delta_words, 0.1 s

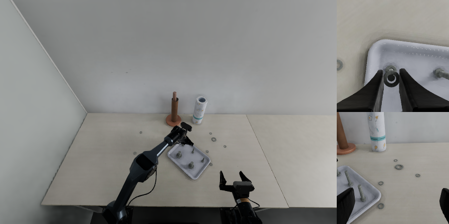R 336 777 241, 1 24 97, 100 3 -1, 100. L 108 869 496, 23 92 31, 81 0 -59, 18. Camera 952, 0 75 66, 100 0 0

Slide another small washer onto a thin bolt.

R right 0 L left 1 down 5 near 1 tipaway 0 close 3
